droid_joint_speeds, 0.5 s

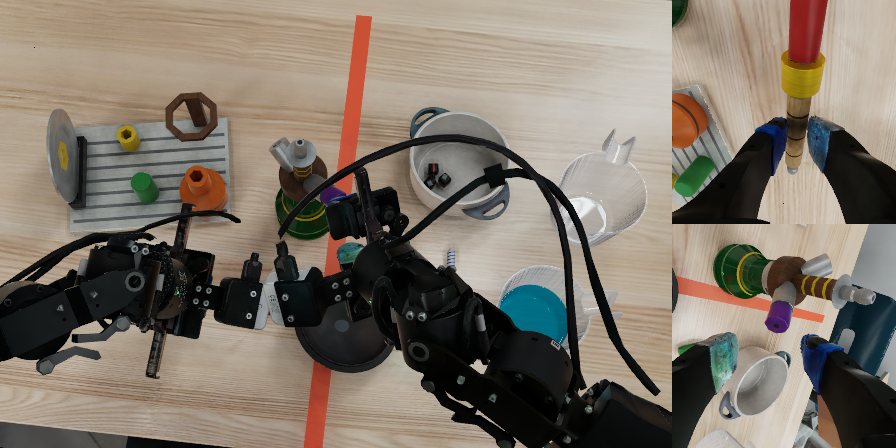R joints 26 34 -57 113 -15 40 -44, 291 -9 176, 55 41 -73, 68 28 68, 38. L joints -30 -48 69 98 -16 -35 48, 234 133 62, 18 -14 -97, -98 6 -19, 13. Camera 58 -32 897, 31 4 -95, 12 -99 0

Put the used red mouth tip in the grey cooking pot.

[0.02, 0.06, 0.02, -0.08, 0.70, -0.25, -0.04, 0.61, -0.14, -0.07, 0.09, 0.00, 0.13, 0.01, -0.50, 1.00]
